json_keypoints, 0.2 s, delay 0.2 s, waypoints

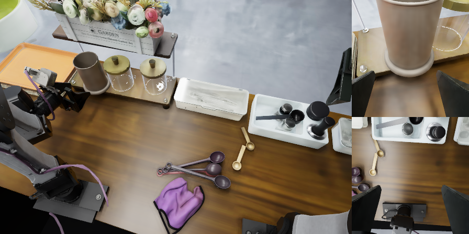R 272 -349 312, 47 2 -88, 2 -100 -1, 87. L 319 416 95, 96 -27 -9, -27 -96 1, 87. Camera -74 -32 694, 51 11 -85, 22 -98 0
{"right": {"points": [216.2, -351.0, 417.7, 271.7, -295.3, 312.5, 273.3, -402.2, 311.1]}, "left": {"points": [203.6, 448.4, 106.8, 304.2, 364.4, 96.2, 333.1, 467.4, 94.8]}}

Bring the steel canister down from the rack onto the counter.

{"left": {"points": [212.8, 445.3, 101.3, 313.8, 361.7, 92.6, 342.3, 464.9, 90.8]}}
